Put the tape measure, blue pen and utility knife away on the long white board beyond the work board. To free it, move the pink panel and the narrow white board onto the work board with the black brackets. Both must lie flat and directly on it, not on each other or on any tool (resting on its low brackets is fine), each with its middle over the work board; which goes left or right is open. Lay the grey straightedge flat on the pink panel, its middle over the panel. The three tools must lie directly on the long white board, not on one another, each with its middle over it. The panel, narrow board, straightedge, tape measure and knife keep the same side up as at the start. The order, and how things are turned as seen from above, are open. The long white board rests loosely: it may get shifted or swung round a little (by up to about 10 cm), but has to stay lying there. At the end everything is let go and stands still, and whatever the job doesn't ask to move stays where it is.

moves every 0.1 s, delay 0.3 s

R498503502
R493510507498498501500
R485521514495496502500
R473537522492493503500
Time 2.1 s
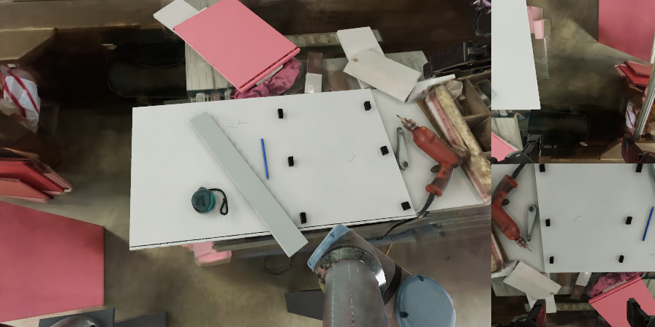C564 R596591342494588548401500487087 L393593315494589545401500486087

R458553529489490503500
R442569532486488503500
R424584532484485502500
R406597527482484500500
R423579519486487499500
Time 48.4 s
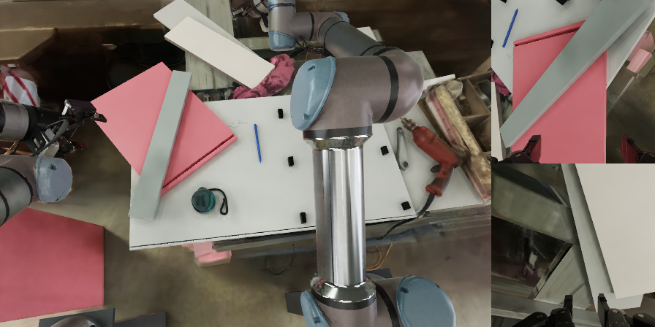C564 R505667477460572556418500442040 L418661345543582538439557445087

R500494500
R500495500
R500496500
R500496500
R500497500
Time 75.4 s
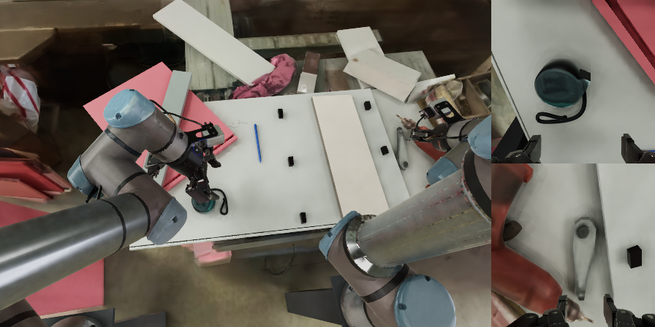C564 R642675360506586551401500512043 L495672316550586491505508600087

L487503489504509499500
L492502493503506499500
L496501496502504500500
L498501498
hold
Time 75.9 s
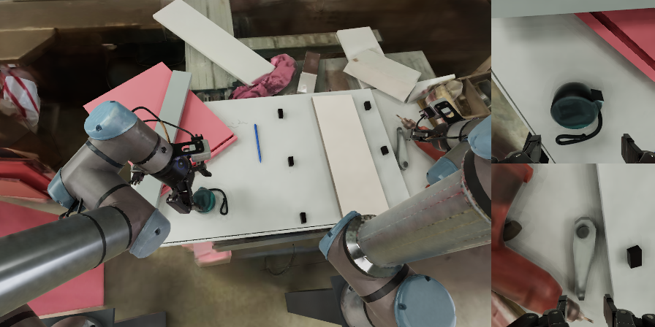C564 R642675360506586551401500512043 L488674310550586489520501598087

hold
hold
hold
R500506501
R500512503500501500500
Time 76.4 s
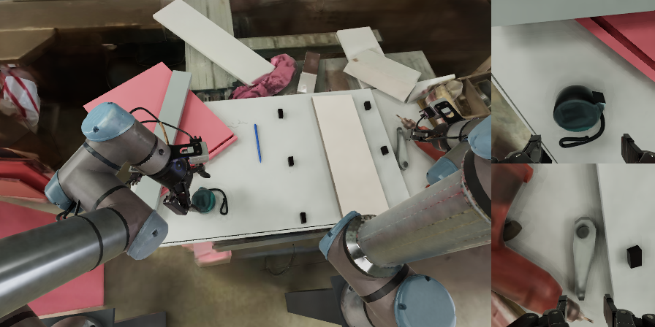C564 R642675360506586551401500512043 L487674309550586489522500598087

R500517504
R500522504
R500524504500502500500
R500521503
R499518502 L500506500499497499500
R499516501 L500512500499495499500
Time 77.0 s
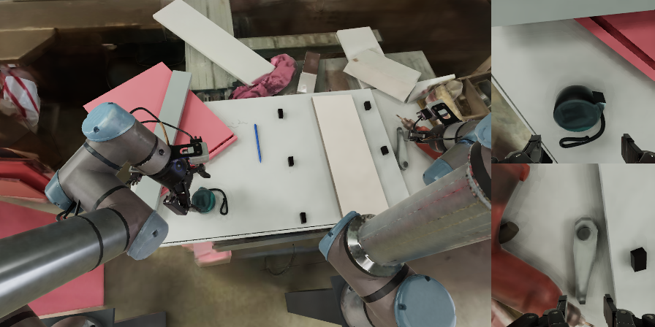C564 R642678361506586551401500512043 L487674309550586489522500597087

R499515501 L499517501499492499500
R499513500 L499519501500492500500
R499514500 L499521501500493500500
R499515500 L499522501500495500500
R499515500 L499520500500496500500
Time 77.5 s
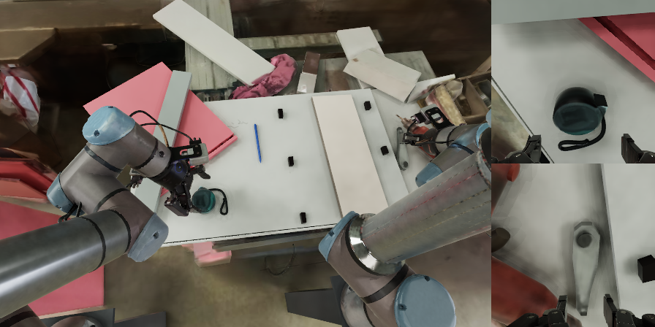C564 R642684362507586551401500514043 L487677309550586490519500598087

R500517500 L499521500
R500518500 L500522500
R500516500 L500519500
R499513500 L500515500
R499511500 L500512500
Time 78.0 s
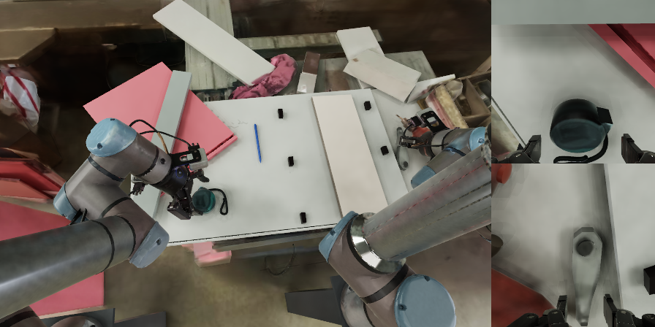C564 R642688362507586551401500514043 L487683309551586493514500599087

R499508499 L500509500
R499507499 L500507500
R499505499500500500460 L500504500500500500460
R500503500500500500460 L499503500500500500460
R500502500500500500460 L499501500500500500460
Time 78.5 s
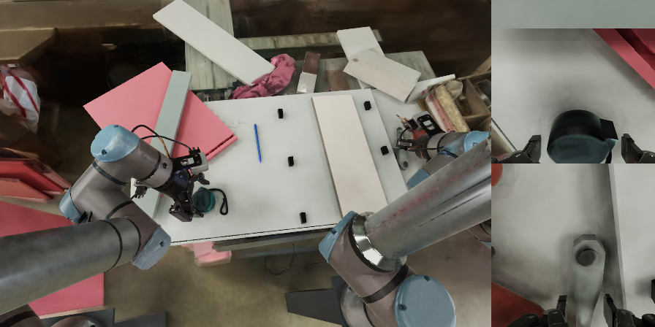C564 R642692362507586551401500514043 L487687309551586493513500599087

hold
R500501500500500500472 L499501500500500500460
R500501500500500500472 L500501500500500500460
R500501500500500500472 L500501500500500500460
L500500500500500500460
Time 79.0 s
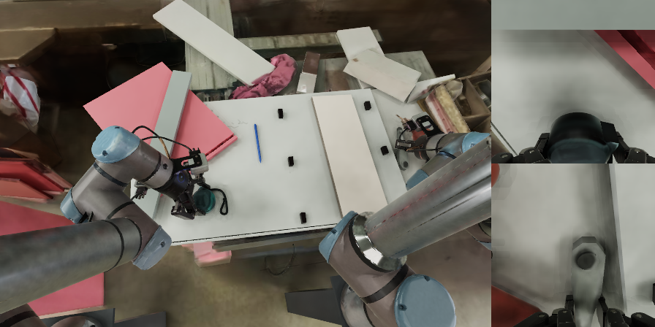C564 R642692362507585551401500514027 L487688309551586493513500599070

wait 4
R499499499 L499497500
R499498499 L499493500
R499498498 L499487500
R499498497 L500481501
R499498496 L500477501
R499498495 L501475501
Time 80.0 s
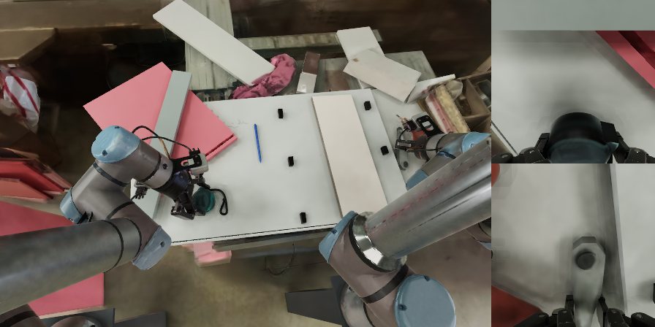C564 R642692362507585551401500514027 L487688309551586493513500599070

R499499495 L500474501
R499499495 L501474501
R499499495 L500477501
R499499495 L501477501
R499499495 L500477501
